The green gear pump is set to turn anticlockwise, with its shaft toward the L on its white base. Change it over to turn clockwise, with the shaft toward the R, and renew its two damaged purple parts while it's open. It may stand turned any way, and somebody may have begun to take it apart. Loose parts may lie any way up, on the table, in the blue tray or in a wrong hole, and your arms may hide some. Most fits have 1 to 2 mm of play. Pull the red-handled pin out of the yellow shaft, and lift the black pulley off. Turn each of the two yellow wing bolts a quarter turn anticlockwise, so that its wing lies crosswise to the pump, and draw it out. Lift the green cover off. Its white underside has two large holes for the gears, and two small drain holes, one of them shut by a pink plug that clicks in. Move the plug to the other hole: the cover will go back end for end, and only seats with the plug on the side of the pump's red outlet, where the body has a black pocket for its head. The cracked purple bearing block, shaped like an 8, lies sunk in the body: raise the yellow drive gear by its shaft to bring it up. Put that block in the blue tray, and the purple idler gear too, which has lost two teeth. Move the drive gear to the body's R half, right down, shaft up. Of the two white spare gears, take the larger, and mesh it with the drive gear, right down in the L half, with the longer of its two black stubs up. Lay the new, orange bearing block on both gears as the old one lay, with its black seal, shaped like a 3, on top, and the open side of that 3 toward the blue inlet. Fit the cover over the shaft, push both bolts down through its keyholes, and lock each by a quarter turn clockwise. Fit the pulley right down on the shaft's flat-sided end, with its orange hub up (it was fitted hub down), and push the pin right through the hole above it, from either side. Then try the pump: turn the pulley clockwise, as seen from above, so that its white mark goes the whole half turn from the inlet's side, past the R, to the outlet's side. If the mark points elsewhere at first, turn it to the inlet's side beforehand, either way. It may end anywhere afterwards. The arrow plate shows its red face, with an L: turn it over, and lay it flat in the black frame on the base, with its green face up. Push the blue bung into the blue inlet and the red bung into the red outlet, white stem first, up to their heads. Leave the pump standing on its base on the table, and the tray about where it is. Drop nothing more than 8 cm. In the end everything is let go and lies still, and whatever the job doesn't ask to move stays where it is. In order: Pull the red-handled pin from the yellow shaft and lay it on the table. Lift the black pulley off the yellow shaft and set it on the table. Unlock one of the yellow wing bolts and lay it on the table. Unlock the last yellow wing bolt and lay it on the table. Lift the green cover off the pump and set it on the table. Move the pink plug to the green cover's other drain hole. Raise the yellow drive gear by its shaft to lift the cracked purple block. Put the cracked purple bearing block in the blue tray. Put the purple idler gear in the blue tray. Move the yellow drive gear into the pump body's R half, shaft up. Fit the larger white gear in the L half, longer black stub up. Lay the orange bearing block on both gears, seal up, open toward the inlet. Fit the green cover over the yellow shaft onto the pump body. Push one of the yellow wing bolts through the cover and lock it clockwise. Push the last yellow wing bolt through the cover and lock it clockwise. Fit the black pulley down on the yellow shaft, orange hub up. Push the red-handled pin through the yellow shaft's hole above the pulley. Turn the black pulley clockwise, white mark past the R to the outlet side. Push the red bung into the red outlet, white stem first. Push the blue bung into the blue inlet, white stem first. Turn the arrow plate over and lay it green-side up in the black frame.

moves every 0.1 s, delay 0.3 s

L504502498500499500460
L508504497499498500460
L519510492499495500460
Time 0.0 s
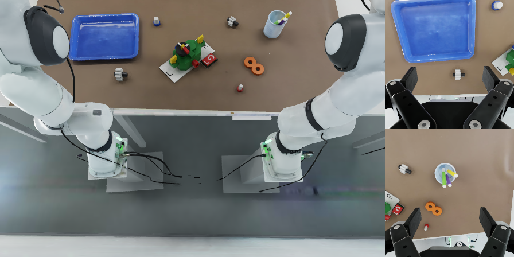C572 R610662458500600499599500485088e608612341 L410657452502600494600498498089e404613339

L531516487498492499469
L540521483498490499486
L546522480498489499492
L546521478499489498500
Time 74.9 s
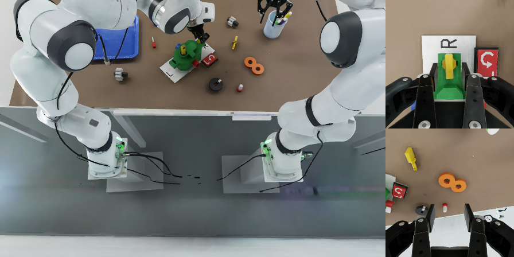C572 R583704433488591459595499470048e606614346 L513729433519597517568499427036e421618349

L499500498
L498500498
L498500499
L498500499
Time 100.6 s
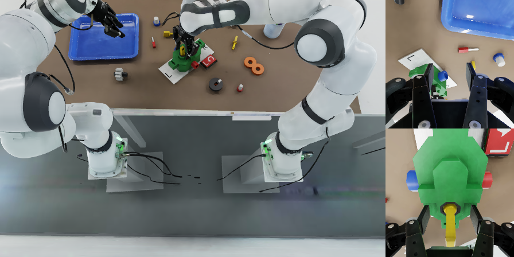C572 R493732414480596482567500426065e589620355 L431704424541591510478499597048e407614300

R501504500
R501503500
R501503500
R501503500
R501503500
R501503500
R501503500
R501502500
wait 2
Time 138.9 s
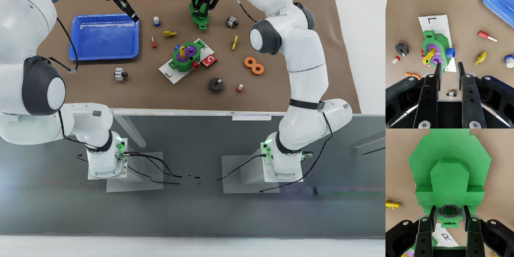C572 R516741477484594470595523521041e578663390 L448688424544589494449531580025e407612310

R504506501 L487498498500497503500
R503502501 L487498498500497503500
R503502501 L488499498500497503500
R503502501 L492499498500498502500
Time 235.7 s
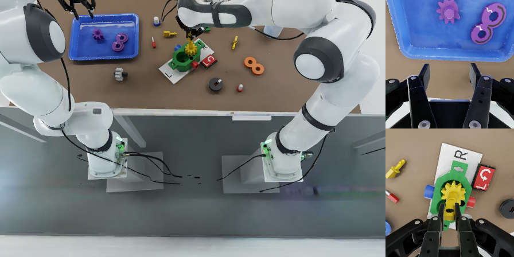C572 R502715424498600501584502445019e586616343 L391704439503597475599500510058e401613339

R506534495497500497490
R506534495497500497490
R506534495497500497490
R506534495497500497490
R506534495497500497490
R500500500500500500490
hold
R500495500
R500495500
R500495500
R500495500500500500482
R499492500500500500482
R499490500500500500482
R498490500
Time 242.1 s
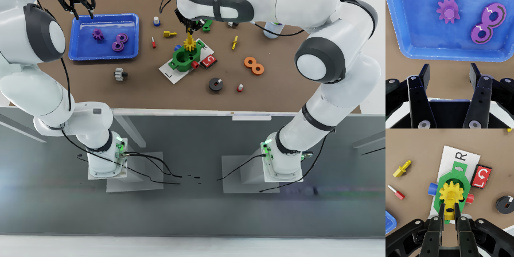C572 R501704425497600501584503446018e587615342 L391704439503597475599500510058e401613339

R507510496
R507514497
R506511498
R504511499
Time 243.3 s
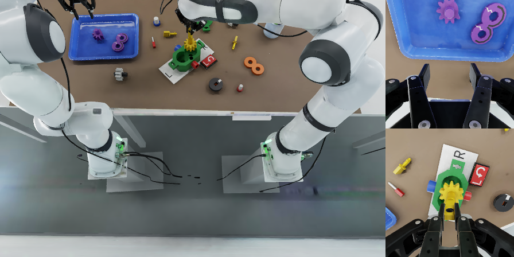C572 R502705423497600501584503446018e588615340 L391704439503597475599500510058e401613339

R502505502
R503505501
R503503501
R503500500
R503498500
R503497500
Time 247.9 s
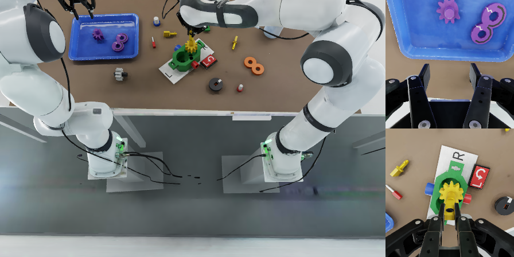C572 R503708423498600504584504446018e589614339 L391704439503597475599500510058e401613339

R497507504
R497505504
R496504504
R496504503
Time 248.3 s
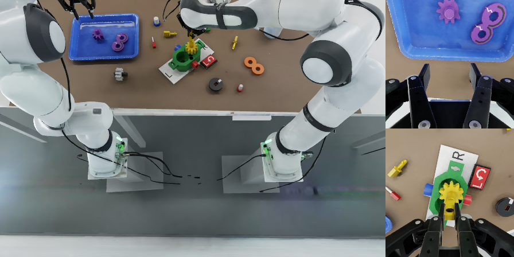C572 R504710423498600504584504446018e589614340 L391704439503597475599500510058e401613339

R496504503
R496503503
R496503503
R496502503
R497502503
R497501503
R497500503
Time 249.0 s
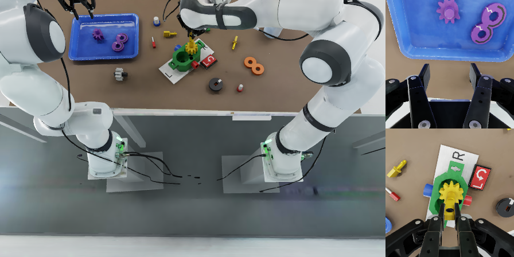C572 R504711423498600503584504446018e588614340 L391704439503597475599500510058e401613339

R497499503
R497499503
R497499503
R498499502
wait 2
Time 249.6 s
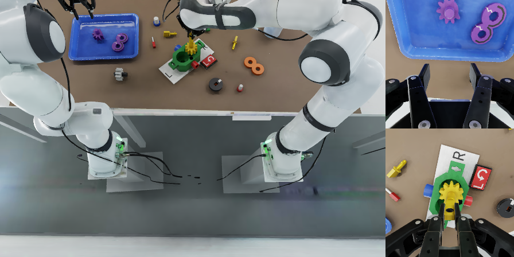C572 R503711423498600504584504446018e588615340 L391704439503597475599500510058e401613339

hold
hold
hold
hold
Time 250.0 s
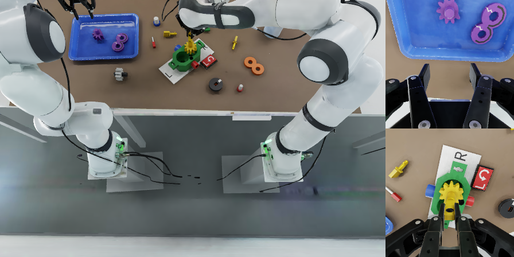C572 R502712424498600503584504446018e587615341 L391704439503597475599500510058e401613339

hold
hold
hold
hold
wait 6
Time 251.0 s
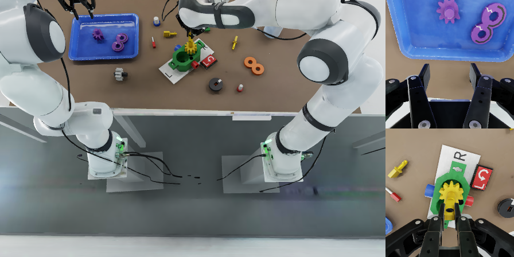C572 R503712424498600503584503446018e587615341 L391704439503597475599500510058e401613339

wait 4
R500501500
R500502500
R500503500
R500504500
R500506500
R500508500
R500508500
R500508500
R500507500
R500506500
R500505500
R500504500
R499502501
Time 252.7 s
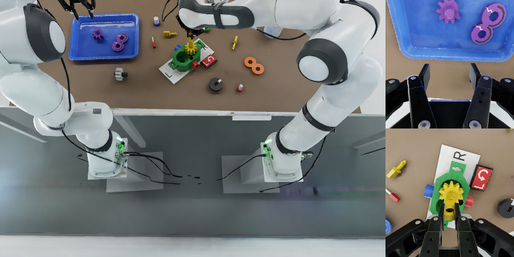C572 R503712424498600503584503446018e587615341 L391704439503597475599500510058e401613339

hold
hold
hold
hold
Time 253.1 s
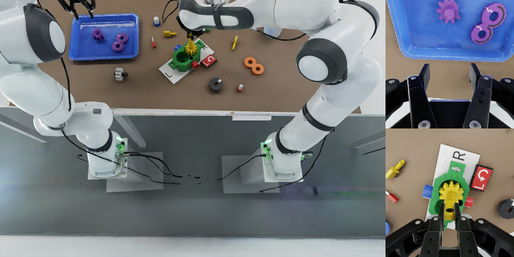C572 R503714423499600503584503446018e587615341 L391704439503597475599500510058e401613339

hold
hold
hold
hold
hold
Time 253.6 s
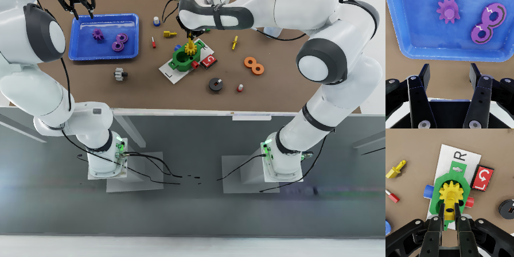C572 R503714424498600503584503446018e587615341 L391704439503597475599500510058e401613339

R501498499
R501497499
R500495499
R501493499
R500492499
R500491499
R500491499
R500492499
R501492499
R501492499
R501492499
R501492499
R501493499
R501493499
R501495499
R501497499
R501498499
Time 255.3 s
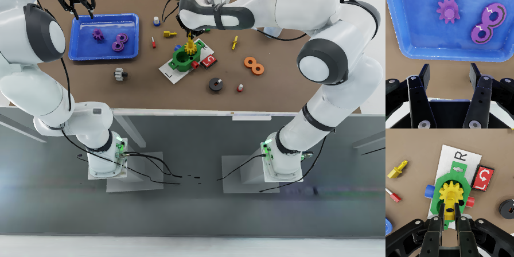C572 R502712424497600504584504446018e587615341 L391704439503597475599500510058e401613339

R501498499
R501498499
R501499499
hold
hold
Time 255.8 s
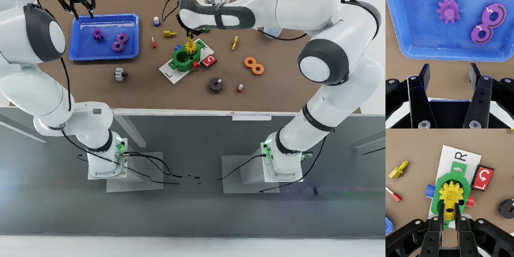C572 R503712424498600504584504446018e588615341 L391704439503597475599500510058e401613339

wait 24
R499501500499499500490
hold
hold
hold
hold
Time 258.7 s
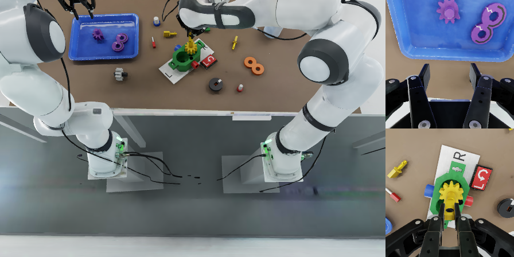C572 R503712423498600503584503446018e588615341 L391704439503597475599500510058e401613339

hold
hold
hold
hold
hold
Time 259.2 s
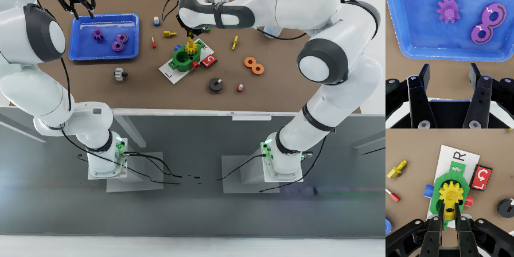C572 R503712424498600503584503446018e587615341 L391704439503597475599500510058e401613339

hold
hold
R499501498
R499501497
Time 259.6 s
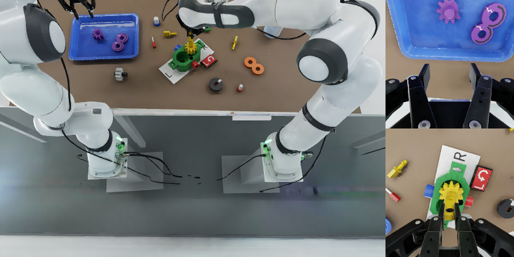C572 R503712424498600503584503446018e587615341 L391704439503597475599500510058e401613339

R499501497
R499501498
R500501499
R501501500
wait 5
R501501500
R501502500
R501504500
R501505500
R501506500
R500505500
R500503500
hold
hold
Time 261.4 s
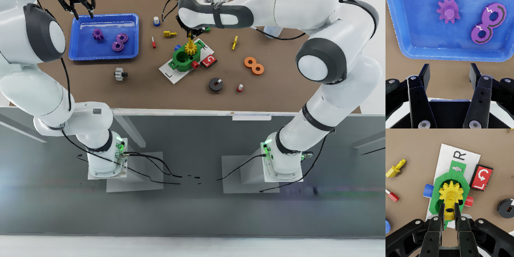C572 R503713423499600502584502446018e587615342 L391704439503597475599500510058e401613339

hold
hold
hold
hold
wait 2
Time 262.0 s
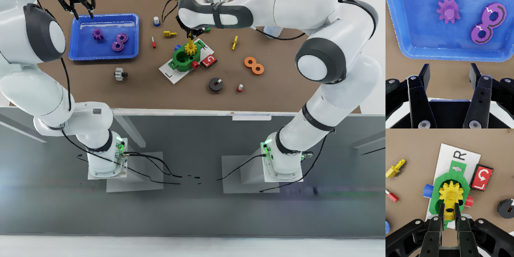C572 R503713424498600502584502446018e587615342 L391704439503597475599500510058e401613339

hold
R502499499
R501498499
R501498499
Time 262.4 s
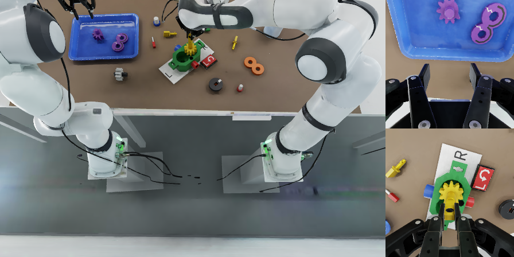C572 R502714424498600502584503446018e587615342 L391704439503597475599500510058e401613339

R501496499
R501494499
R501492499
R501491499
R501491499
R502492499
R502493499
R502494499
R502495499
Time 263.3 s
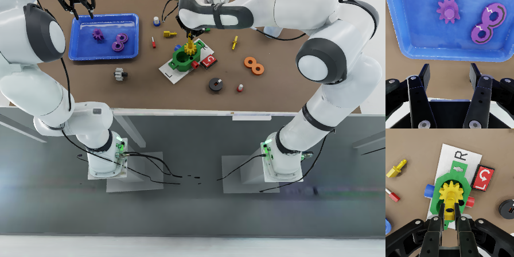C572 R502713424498600503584503446018e587615342 L391704439503597475599500510058e401613339

R502495499
R502495499
R502496499
R502498499
hold
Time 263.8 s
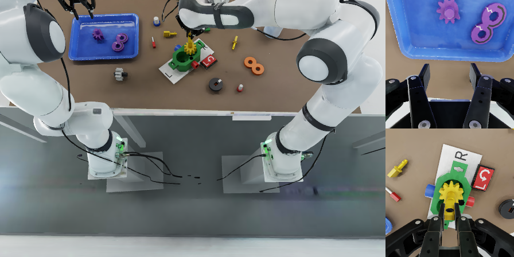C572 R502712424497600503584504446018e587615341 L391704439503597475599500510058e401613339

hold
hold
hold
hold
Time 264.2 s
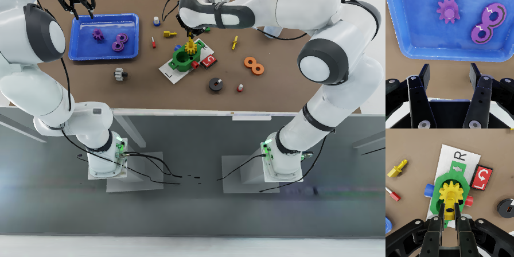C572 R503712423498600503584503446018e588615341 L391704439503597475599500510058e401613339

hold
hold
hold
hold
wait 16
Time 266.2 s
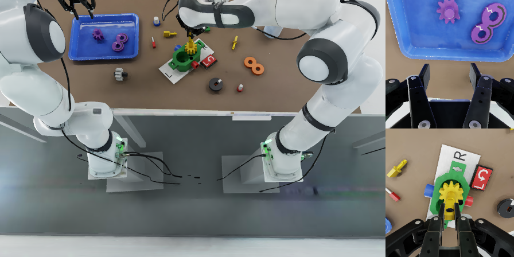C572 R503712424498600502584503446018e587615341 L391704439503597475599500510058e401613339

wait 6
R500501499
hold
hold
hold
hold
hold
R501502500
R500503500
R500503500
R499502500
hold
R499501500
R500501501
R501501501
R501501502
R501501502
R501501501
hold
R501500500
R501500499
R501501498
R501501498
R501501497
R500501498
hold
R500501499
R499501500
R500501500
hold
R501503500
R501505500
R500505500
R500504500
R500503500
hold
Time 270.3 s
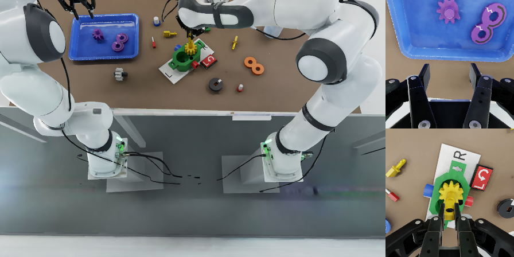C572 R503713423498600502584502446018e587615342 L391704439503597475599500510058e401613339

hold
hold
hold
hold
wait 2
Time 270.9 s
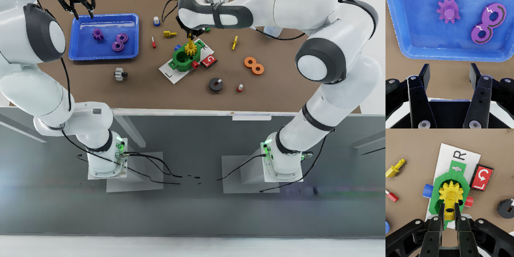C572 R503714423499600502584502446018e587615342 L391704439503597475599500510058e401613339

hold
R501498500
R501498500
R501502500
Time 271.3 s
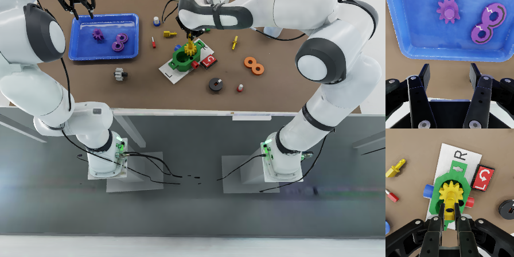C572 R502714424498600502584503446018e587615342 L391704439503597475599500510058e401613339

R501507500
R501512499
R501514500
R500514500
R500512501
R500511501
